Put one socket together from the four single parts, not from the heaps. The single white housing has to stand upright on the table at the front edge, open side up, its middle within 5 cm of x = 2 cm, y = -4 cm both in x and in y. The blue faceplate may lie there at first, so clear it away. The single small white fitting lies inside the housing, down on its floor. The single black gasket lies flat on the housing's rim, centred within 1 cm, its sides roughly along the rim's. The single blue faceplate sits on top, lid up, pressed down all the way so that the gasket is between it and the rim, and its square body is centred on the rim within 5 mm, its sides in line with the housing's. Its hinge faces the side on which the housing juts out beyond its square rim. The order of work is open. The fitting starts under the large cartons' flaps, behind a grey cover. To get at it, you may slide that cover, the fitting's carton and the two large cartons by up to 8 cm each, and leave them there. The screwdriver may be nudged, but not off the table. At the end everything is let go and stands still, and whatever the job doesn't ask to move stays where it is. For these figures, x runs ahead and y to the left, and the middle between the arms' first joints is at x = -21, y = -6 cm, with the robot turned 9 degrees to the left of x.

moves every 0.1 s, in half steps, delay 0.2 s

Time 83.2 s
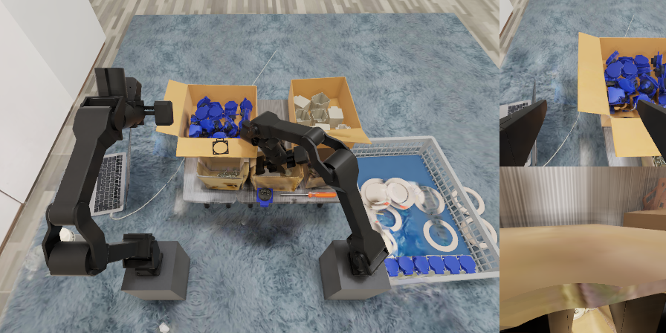C557 R535705378545590501590455499021 L429643389501565576600500498086

hold
R496500500
R494502500
R496502499
R496500499
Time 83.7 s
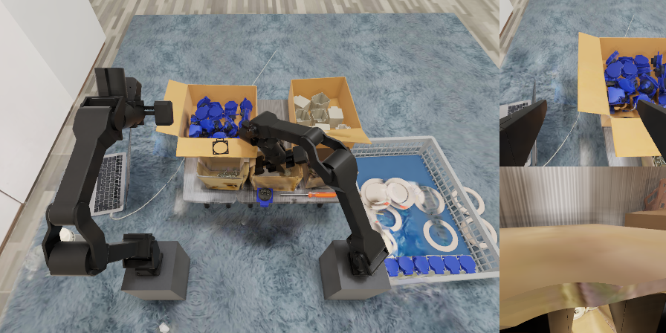C557 R534705378545589501590455499021 L429643389501565576600500498086

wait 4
R499498502502498501500
R501496503504498501500
R502496501504498500500
R500496500506496500500
R499496502508496501507
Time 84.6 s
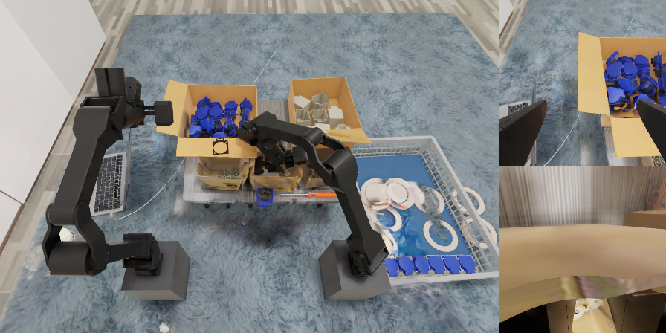C557 R534705378544590503590456499021 L429643389501565576600500498086

R497494503510496502507
R497496503506498500505
R499496504
R499496502
hold
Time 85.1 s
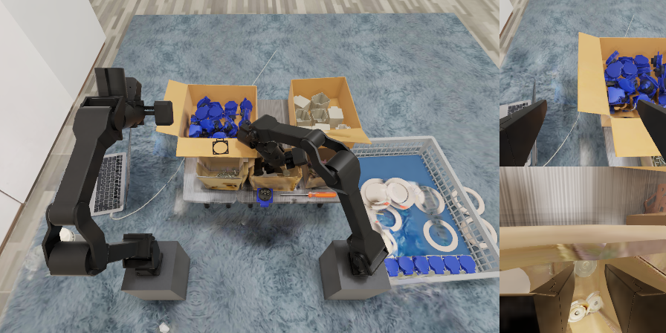C557 R533705378544589508590456499028 L429643389501565576600500498086

hold
R499496502
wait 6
R500502500
R500504500
R500504500
hold
R501504498
R500504500
R500504500
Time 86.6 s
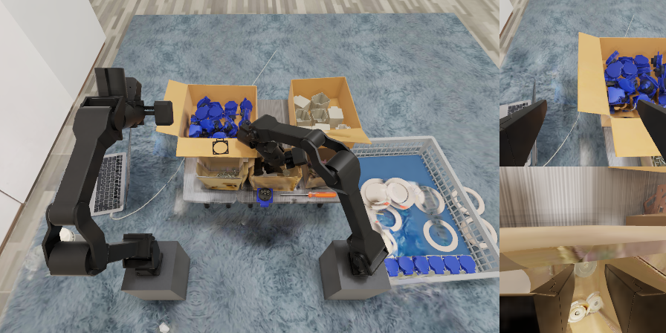C557 R533705378544589508590456499028 L429643389501565576600500498086

R500504500
R500504500
R500504500
R500500500
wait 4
R503500499
R504500500500498500495
R504502500500498500495
R504502500502500501495
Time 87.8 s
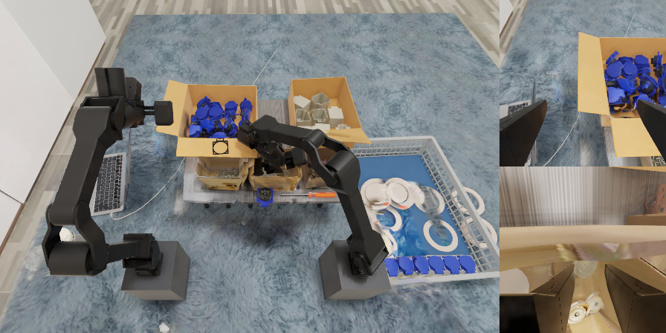C557 R534705378544589508590456499026 L429643389501565576600500498086

R504500500
hold
hold
hold
hold
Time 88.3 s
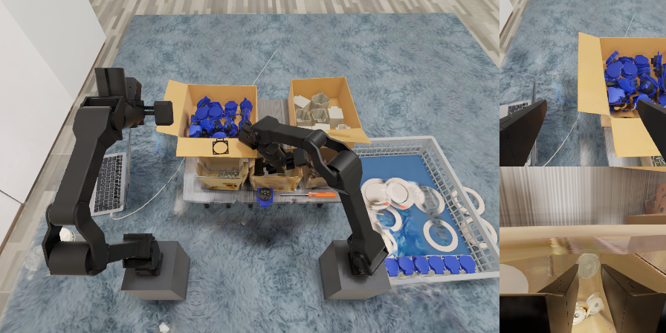C557 R534705378544590509590456499021 L429643389501565576600500498086

R500498500
R500496500
R499492502499500497500
R497492501
R499494502
R499496502499500497500
R501500503497502497500
R501498503
hold
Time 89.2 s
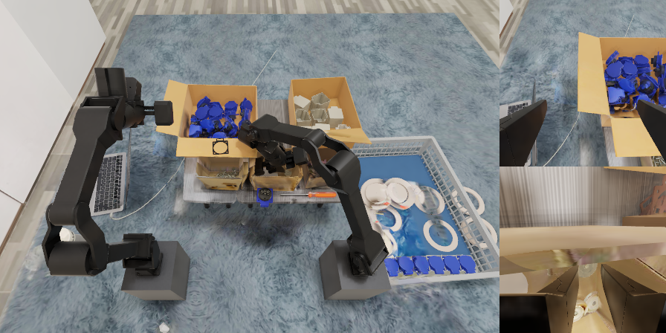C557 R535704378546589507589454500021 L429643389501565576600500498086

hold
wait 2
R500500500498500499495
R503500499498500499495
hold
hold
